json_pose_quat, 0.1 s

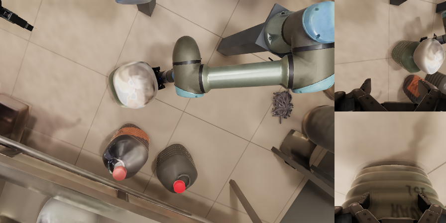R -419 74 130, -36 42 -83, -76 -65 0, 87. L -402 621 637, -18 -41 -89, 1 -91 42, 87. Camera -314 85 1531, -18 -14 -97, 43 -90 5
{"right": {"position": [-0.419, 0.074, 0.130], "rotation": [0.122, -0.868, 0.402, 0.264], "gripper": 0.087}, "left": {"position": [-0.402, 0.621, 0.637], "rotation": [0.212, 0.973, -0.016, -0.088], "gripper": 0.087}}

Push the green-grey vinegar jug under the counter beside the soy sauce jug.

{"right": {"position": [-0.419, 0.076, 0.132], "rotation": [0.122, -0.868, 0.402, 0.265], "gripper": 0.088}}
